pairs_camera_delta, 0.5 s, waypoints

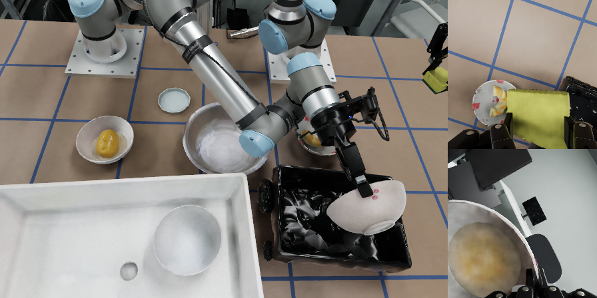R 269 80 550, 27 88 -39, -35 -28 -89, 8. L 458 -150 618, -6 50 87, 35 82 -45, 47. Camera 798, 6 -50 -86

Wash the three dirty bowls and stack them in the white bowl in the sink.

R: position x=-31 y=+32 z=-3 rotation rx=+27.8 ry=+3.0 rz=-1.1 grip=-8 | L: position x=+0 y=+0 z=+0 grip=-40
